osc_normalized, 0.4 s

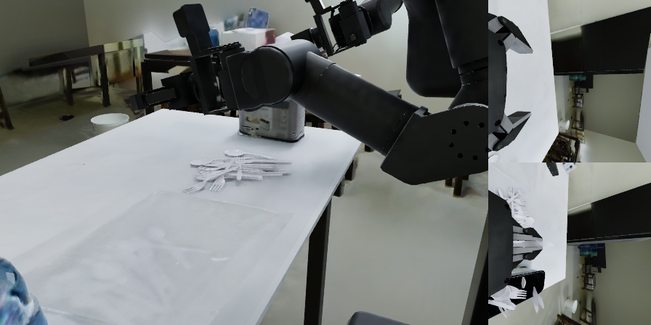R 363 -122 233, 89 16 -42, 16 -99 -4, 13. L 454 213 201, 94 -17 -30, -17 -99 1, 107. Camera -50 860 392, 40 -84 -37, -90 -44 0

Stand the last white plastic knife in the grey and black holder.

[-0.049, -0.324, 0.205, 0.096, -0.462, 0.004, 1.00, 0.000, 0.000, 0.000, 0.000, 0.000, 0.000, -1.00]
